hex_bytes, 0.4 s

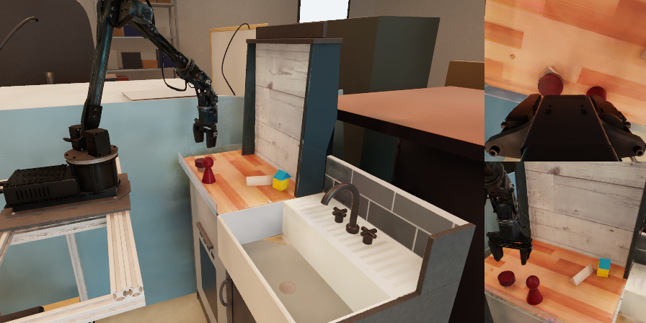R -105 266 874, 0 100 2, 62 1 -78, 56. Camera 362, 0 35 94, 100 0 0

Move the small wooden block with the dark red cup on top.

8307599147EF7D47E8000
